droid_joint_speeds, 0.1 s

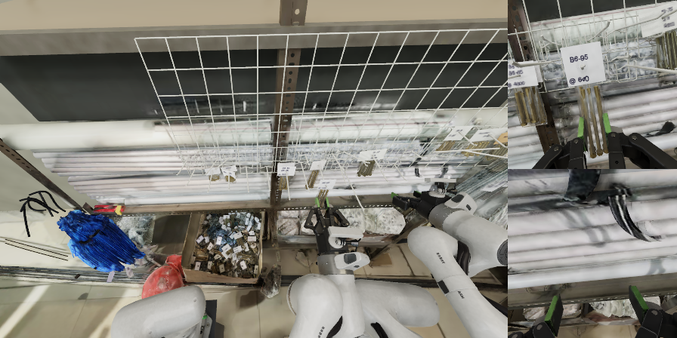R joints -8 -71 -42 -172 -13 158 -33, 348 -548 696, 84 -1 -54, 0 -100 3, 88. L joints 13 -80 -74 -134 26 151 -93, 267 -172 800, 99 -5 12, -5 -100 0, 25. Camera -75 59 1370, 66 -2 -75, -4 -100 -1

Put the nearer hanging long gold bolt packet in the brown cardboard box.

[0.00, 0.00, 0.00, 0.00, 0.00, 0.00, 0.00, 0.00, -0.07, 0.01, 0.02, 0.00, -0.01, -0.06, 0.03, 1.00]
